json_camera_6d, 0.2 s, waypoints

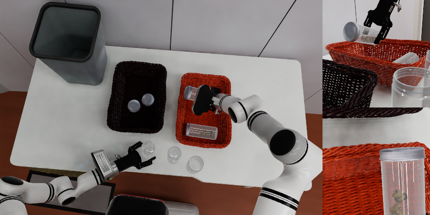R 188 -37 1069, -12 -14 98, 27 -96 -10, 51. L -51 169 1056, 84 -36 39, 49 82 -29, 60. Camera 1110, 0 -33 -94
{"right": {"position": [0.188, -0.037, 1.069], "rotation": [-0.956, -0.251, -0.151, 0.268, -0.958, -0.101], "gripper": 0.051}, "left": {"position": [-0.051, 0.169, 1.056], "rotation": [0.215, -0.441, -0.871, 0.490, 0.820, -0.295], "gripper": 0.060}}

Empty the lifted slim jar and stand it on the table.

{"right": {"position": [0.160, -0.037, 1.051], "rotation": [-0.936, -0.282, -0.211, 0.304, -0.949, -0.083], "gripper": 0.034}, "left": {"position": [-0.076, 0.176, 1.043], "rotation": [0.208, -0.450, -0.869, 0.490, 0.816, -0.305], "gripper": 0.062}}
